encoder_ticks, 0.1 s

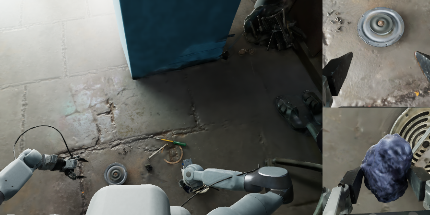R joints -14 37 -77 103 115 -23 47, 252 -224 70, 0 0 -100, 18 -98 0, 56. L joints 25 -19 50 -72 -31 -28 55, 328 333 171, 0 -69 -72, -100 0 0, 81. Camera 38 -50 1453, 46 -2 -89, -2 -100 2
1893,2469,1172,3221,3358,1788,2578,56,2333,1833,2614,1231,1699,1733,2672,81

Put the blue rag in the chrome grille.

1895,2384,1179,3192,3297,1736,2473,15,2333,1833,2614,1231,1699,1733,2672,80
